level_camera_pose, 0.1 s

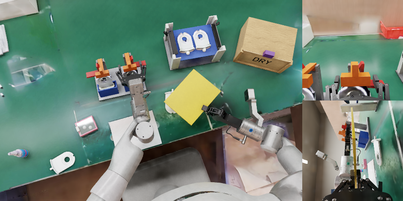R 194 954 200, -90 0 43, 0 100 0, 4. L -76 935 353, -23 11 97, 97 -1 23, 70. Camera 1036, 0 97 23, 100 0 0
R549738300410500543500600500004 L481734338477511597597499523070

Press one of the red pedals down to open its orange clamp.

R548738300410500543500600500000 L481735338477511597597500523071
